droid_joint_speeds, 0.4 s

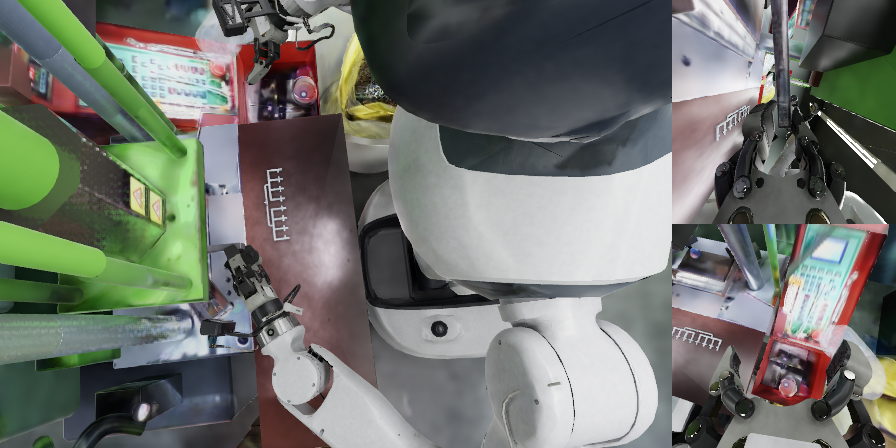R joints -108 -77 123 -133 -51 -28 63, 357 -344 143, 77 22 -60, 28 -96 1, 121. L joints 71 -48 -42 -97 -45 -7 -24, 387 28 115, 44 -89 -12, 24 -2 97, 18. Camera 217 159 937, -2 -20 -98, -100 10 0

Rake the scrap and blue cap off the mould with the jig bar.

[0.00, 0.00, 0.00, 0.00, 0.00, 0.00, 0.00, 0.00, 0.00, 0.00, 0.00, 0.00, 0.00, 0.00, 0.00, 1.00]
